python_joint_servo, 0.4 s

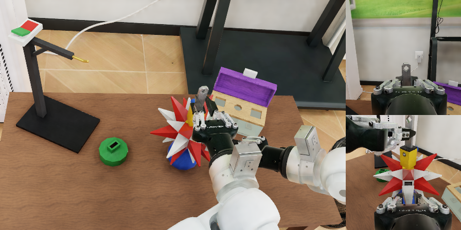R joints -21 22 -52 120 61 -13 10, 438 -83 416, 58 60 -55, 72 -69 2, 25. L joints 54 -79 31 -114 -25 23 -73, 489 -27 533, 98 5 -17, 5 -100 1, 20. Camera 3 199 1130, 58 -21 -79, -13 -98 16
right.servo_j([-0.371, 0.387, -0.908, 2.097, 1.071, -0.224, 0.179])
right.gripper.move(0.025)
left.servo_j([0.942, -1.386, 0.547, -1.985, -0.440, 0.397, -1.280])
left.gripper.move(0.020)

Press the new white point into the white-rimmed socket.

right.servo_j([-0.360, 0.423, -0.902, 2.079, 1.079, -0.244, 0.190])
right.gripper.move(0.020)
left.servo_j([0.946, -1.385, 0.546, -1.984, -0.446, 0.404, -1.280])
left.gripper.move(0.000)
